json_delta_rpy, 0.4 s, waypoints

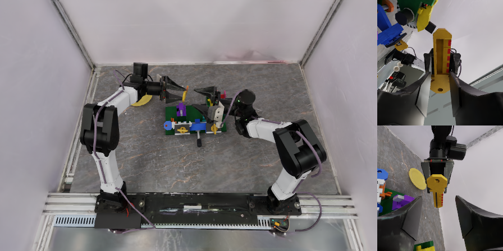R 357 3 233, 15 99 7, 53 -14 83, 60. L 398 58 212, 7 -97 -22, 54 -15 83, 31. Camera -160 0 962, 48 4 -88, 2 -100 -3

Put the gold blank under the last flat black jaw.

{"right": {"position": {"x": 1.7, "y": 22.9, "z": 1.4}, "rotation": {"roll": -0.7, "pitch": -0.1, "yaw": -0.7}, "grip": 0.68}, "left": {"position": {"x": -0.9, "y": 0.1, "z": 5.0}, "rotation": {"roll": -0.3, "pitch": -0.8, "yaw": -0.2}, "grip": 0.00}}
